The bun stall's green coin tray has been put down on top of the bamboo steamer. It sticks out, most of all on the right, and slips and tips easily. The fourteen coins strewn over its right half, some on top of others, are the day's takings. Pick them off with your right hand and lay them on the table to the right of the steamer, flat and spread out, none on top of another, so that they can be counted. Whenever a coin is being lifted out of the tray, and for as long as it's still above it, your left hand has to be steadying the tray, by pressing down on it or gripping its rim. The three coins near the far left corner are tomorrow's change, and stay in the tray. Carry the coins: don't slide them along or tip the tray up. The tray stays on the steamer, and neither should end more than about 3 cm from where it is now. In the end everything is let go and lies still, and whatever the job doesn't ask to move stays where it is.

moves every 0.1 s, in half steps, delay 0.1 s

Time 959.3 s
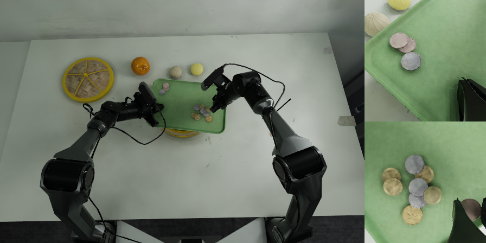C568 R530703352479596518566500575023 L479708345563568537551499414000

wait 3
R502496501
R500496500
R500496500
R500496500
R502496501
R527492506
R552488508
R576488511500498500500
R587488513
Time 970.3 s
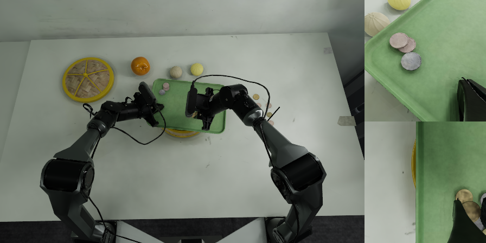C568 R509702338462592512510491599022 L479708345563568537551499414000

R507500504
R505500503
R505500503
R507500504
R507498504
R505500503
R505500503
R507498504
R507498504
R505500503
R505500503
R505500503
R531498508498512499500
R556496512498522499500
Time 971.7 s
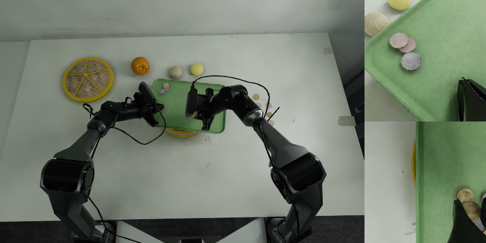C568 R509702337462592512511491599023 L479708345563568537551499414000

R578492515497532501500
R593484522499540502500
R596482524501542503500
R595482523502540501500
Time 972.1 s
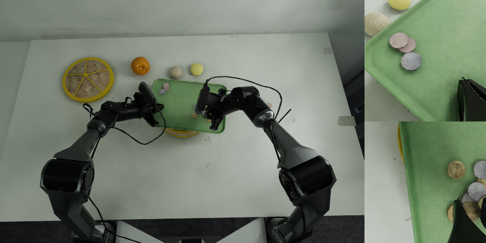C568 R522702340465592516529494596023 L479708345563568537551499414000

R596484521502540501500
R596484521502540501500
R597490520501542503500
R595496519499542502500
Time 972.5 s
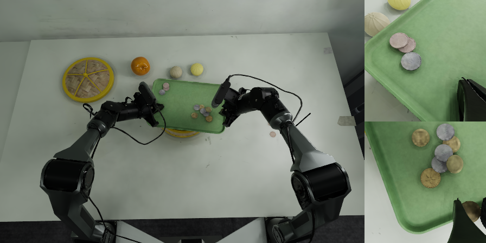C568 R537701343468592523549496587023 L479708345563568537551499414000

R592506519499542502500
R592514519499542502500
R589524517502542501500
R586530518502542501500
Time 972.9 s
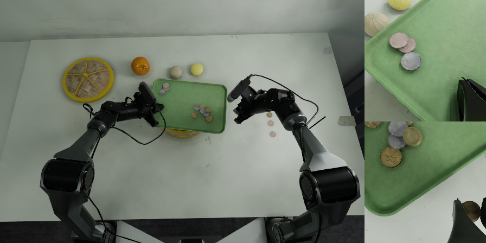C568 R551705345473592527568499574023 L479708345563568537551499414000

R583534518502540501500
R582536520502540501500
R582542517500540500500
R580548516497540501500
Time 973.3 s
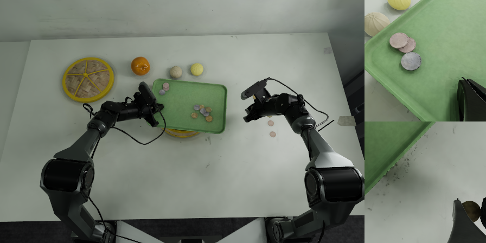C568 R564711348478592533582499557023 L479708345563568537551499414000

R571550512497536501500
R560550510497532501500
R542550508500522500500
R530550505500512500500
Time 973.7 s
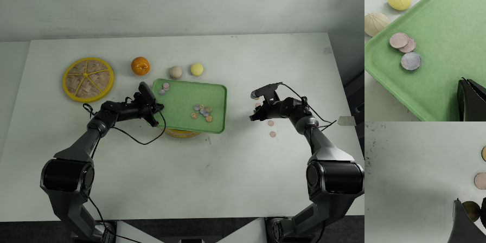C568 R574720349484592534591500542023 L479708345563568537551499414000

R521542504
R514532504
R509518504500502500514
R508508503501502498513
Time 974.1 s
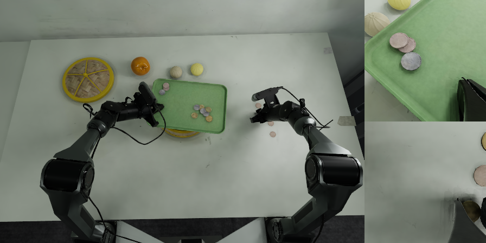C568 R575726350484593534591500540029 L479708345563568537551499414000

R509502501501502498506
R507500500
R507502500
R507500500
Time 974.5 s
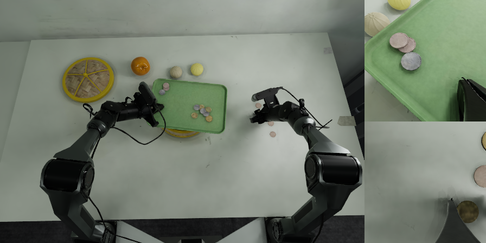C568 R575726350485592535592500540035 L479708345563568537551499414000

R506466499
R501434498
R477400495502510501500
R454380494503518499500
R431390489503524499500
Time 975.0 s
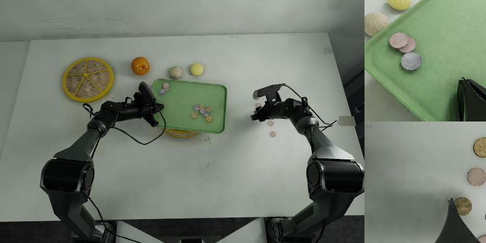C568 R572714349486592536593501536035 L479708345563568537551499414000

R423408486502526501500
R424430485502526501500
R429442485503526499500
R432448487503526499500
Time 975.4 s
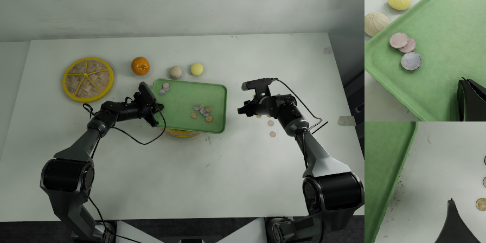C568 R559703347491592537597501523035 L479708345563568537551499414000

R430456491503526499500
R427464491504526500500
R427470491504526500500
R427480491503526499500
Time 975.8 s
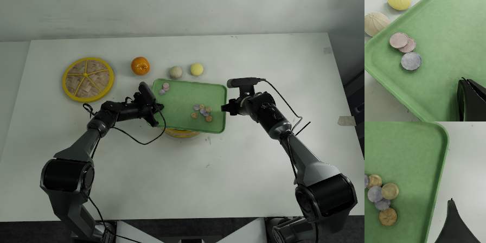C568 R545697345495592540599501511035 L479708345563568537551499414000

R427488491501526498500
R427490491502524497500
R426492490502524497500
R426490490504524498500
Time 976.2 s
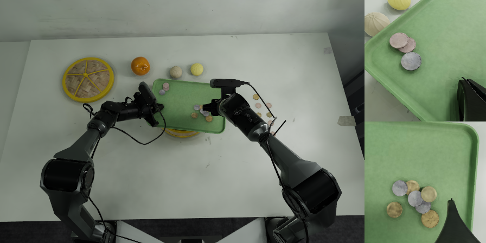C568 R531696343500591541600500498035 L479708345563568537551499414000

R427490491504524498500
R433492493504524498500
R445492493501522498500
R464494496501518498500
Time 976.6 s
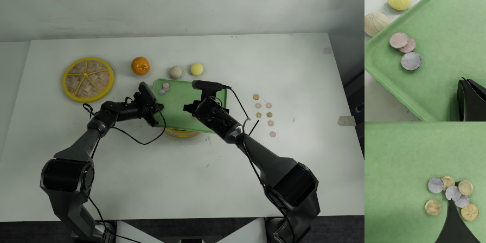C568 R518696341505591541599501487035 L479708345563568537551499414000

R479504496502514497500
R485510497502510497500
R488514497502508497500
R491512499502506497500
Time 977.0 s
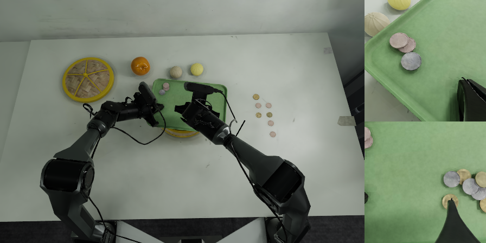C568 R513698340507591541598500482035 L479708345563568537551499414000

R497504501504506498500
R503504502504504498500
R505506503
R505510503
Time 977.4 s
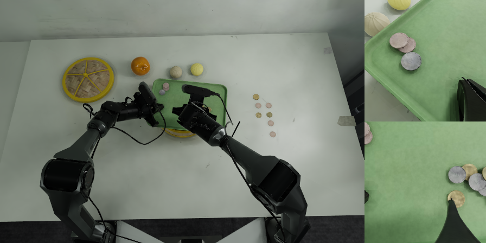C568 R513700339508591541598500480035 L479708345563568537551499414000

R503512502
R502512501
R503508502
R504502505
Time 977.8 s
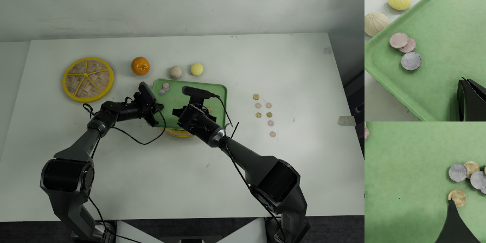C568 R512702338508591541598500480035 L479708345563568537551499414000

R504498505
R504498505
R504498505
R504498505
R504498505
R504498505
R504498505
R504498505
